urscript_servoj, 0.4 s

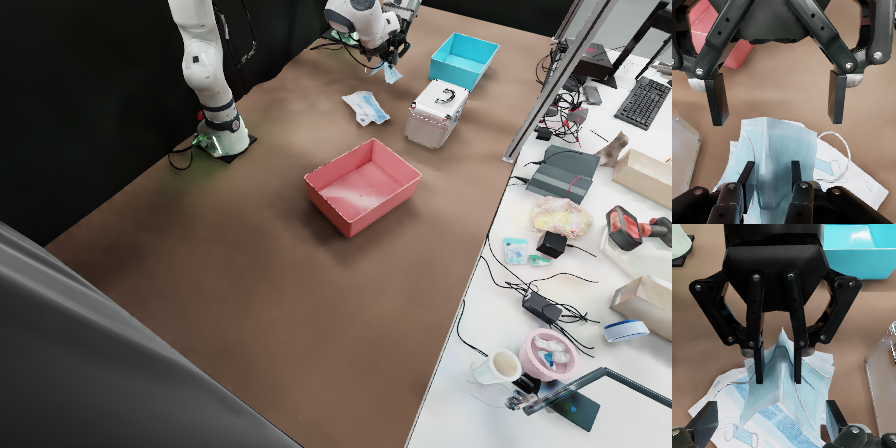R joints 41 5 5 -128 56 149 -90, 393 -38 235, -1 61 -80, 100 1 -1, 88. L joints -30 11 -20 -125 -54 155 87, 396 5 218, 0 -62 -79, -100 -1 0, 33. Camera 859 -1158 865, -29 50 -82, 85 52 2
servoj([0.7218, 0.0943, 0.0917, -2.2366, 0.9710, 2.6077, -1.5667]) # right
rq_move(1) # right
servoj([-0.5259, 0.1904, -0.3563, -2.1789, -0.9480, 2.7097, 1.5261]) # left
rq_move(160) # left

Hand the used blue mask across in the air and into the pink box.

servoj([0.7132, 0.1203, 0.1038, -2.2218, 1.0073, 2.6243, -1.6015]) # right
servoj([-0.5240, 0.1753, -0.3541, -2.1892, -0.9483, 2.7043, 1.5282]) # left
rq_move(255) # left
